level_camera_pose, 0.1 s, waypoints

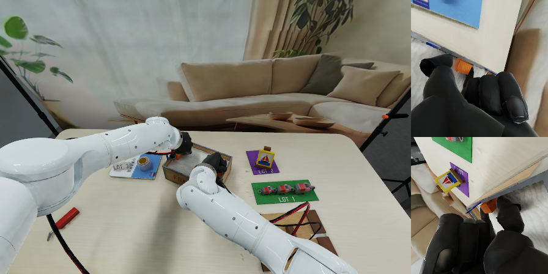R 53 625 437, 21 96 17, -33 23 -92, 32, tips -9 -132 193, -7 -171 191, -20 -127 109, -5 -129 101, 11 -125 93. L -131 623 531, -34 94 -4, 49 21 84, 33, tips -27 115 191, -28 157 186, -33 122 110, -15 126 104, -3 128 97. Camera 704, -1 70 72, 100 1 0
R513656359521596517467523408032t500500500i500500500m500500500r500500500l500500500 L467656383466594496549521584033t500500500i500500500m500500500r500500500l500500500

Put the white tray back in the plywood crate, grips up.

R513655360521596517468524408036 L469656382468595496550521584036
